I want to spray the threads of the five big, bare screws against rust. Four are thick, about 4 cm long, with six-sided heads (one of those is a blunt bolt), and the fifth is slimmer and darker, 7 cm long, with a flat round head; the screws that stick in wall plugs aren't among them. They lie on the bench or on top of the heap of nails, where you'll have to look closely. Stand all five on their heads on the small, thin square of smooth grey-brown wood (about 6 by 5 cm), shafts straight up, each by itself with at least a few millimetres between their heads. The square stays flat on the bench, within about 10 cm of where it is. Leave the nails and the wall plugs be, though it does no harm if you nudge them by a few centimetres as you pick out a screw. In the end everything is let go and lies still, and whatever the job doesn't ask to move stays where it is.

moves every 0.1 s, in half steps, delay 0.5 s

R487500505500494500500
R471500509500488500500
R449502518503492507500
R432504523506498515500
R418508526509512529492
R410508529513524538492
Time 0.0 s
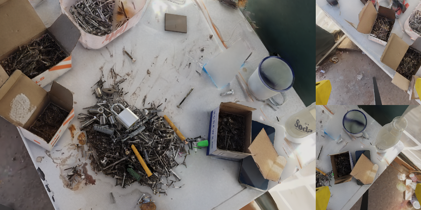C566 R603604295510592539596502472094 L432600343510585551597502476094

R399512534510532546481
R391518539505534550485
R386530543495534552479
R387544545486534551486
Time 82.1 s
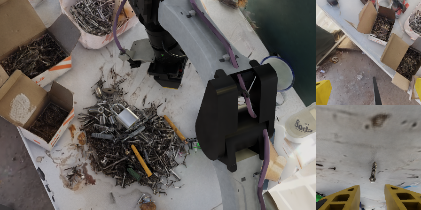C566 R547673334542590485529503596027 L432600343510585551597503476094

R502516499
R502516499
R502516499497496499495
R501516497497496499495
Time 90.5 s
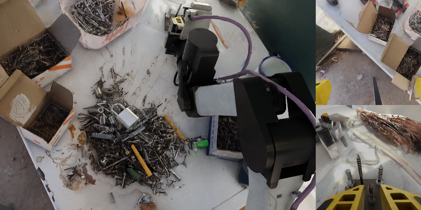C566 R550670373498532595600500502016 L432600343510585551597503476094

R499492477
R500478452
R499456434
R498412425
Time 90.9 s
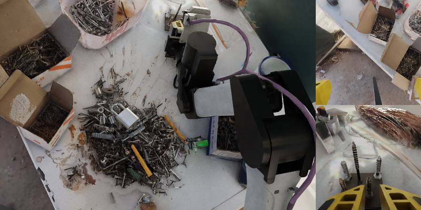C566 R551672373499533595600499501015 L432600343510585551597503476094

R493378429510500503500
R490402452510500503500
R493446473
R499496486
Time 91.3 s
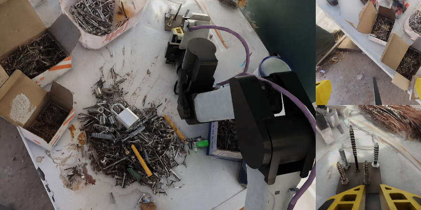C566 R552675368499536593600498502015 L432600343510585551597503476094

R502516484490504497500
R500514485491504499500
R500512485493504499500
R499508487496502500500
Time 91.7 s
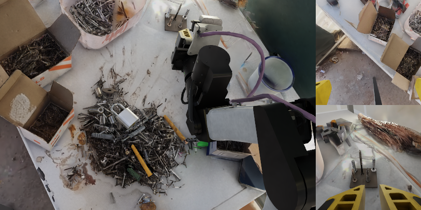C566 R552660359498530595600499503015 L432600343510585551597503476094

R500498494
R499490498
R498486501
R498488501
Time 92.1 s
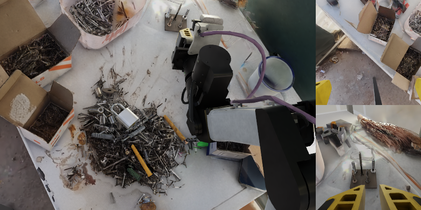C566 R552659358499531595600499502015 L432600343510585551597503476094

R498492501
hold
hold
hold
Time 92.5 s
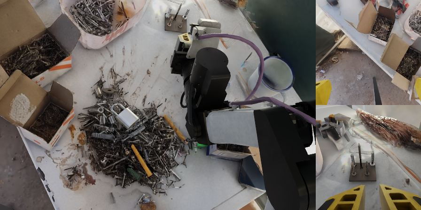C566 R552661357499533594600498501015 L432600343510585551597503476094

hold
hold
hold
hold
